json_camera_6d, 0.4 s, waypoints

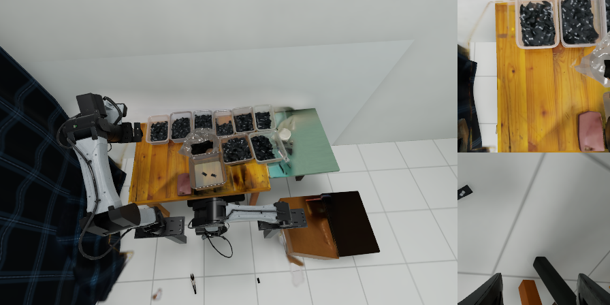R -56 405 1208, 4 17 99, -48 -86 17, 53. L -374 -66 767, -4 -2 100, 100 -7 4, 98. Camera 1428, -2 -49 -87
{"right": {"position": [-0.056, 0.405, 1.208], "rotation": [-0.877, 0.479, -0.044, -0.479, -0.862, 0.165], "gripper": 0.053}, "left": {"position": [-0.374, -0.066, 0.767], "rotation": [-0.065, -0.998, -0.026, 0.997, -0.066, 0.039], "gripper": 0.098}}

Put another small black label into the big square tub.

{"right": {"position": [-0.038, 0.452, 1.229], "rotation": [-0.997, -0.014, 0.079, 0.038, -0.947, 0.318], "gripper": 0.048}, "left": {"position": [-0.374, -0.066, 0.767], "rotation": [-0.066, -0.998, -0.026, 0.997, -0.066, 0.038], "gripper": 0.098}}
